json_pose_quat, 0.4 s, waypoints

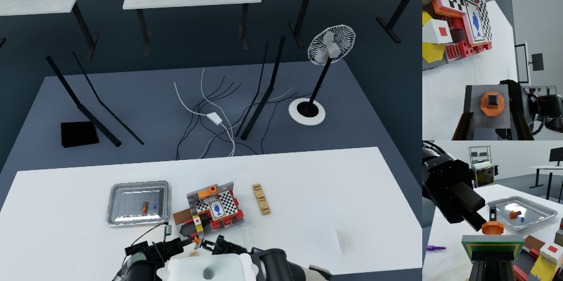R 176 10 178, 41 91 -10, 91 -41 -9, 14. L 189 93 204, 35 -87 -35, -8 -40 91, 36. Camera -96 -14 1426, 57 -3 -82, -8 -100 -2
{"right": {"position": [0.176, 0.010, 0.178], "rotation": [0.388, -0.640, -0.377, -0.545], "gripper": 0.014}, "left": {"position": [0.189, 0.093, 0.204], "rotation": [0.544, 0.819, 0.062, 0.170], "gripper": 0.036}}

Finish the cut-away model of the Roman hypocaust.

{"right": {"position": [0.272, -0.065, 0.180], "rotation": [0.209, -0.707, -0.363, -0.570], "gripper": 0.000}, "left": {"position": [0.186, 0.097, 0.206], "rotation": [0.544, 0.820, 0.061, 0.169]}}
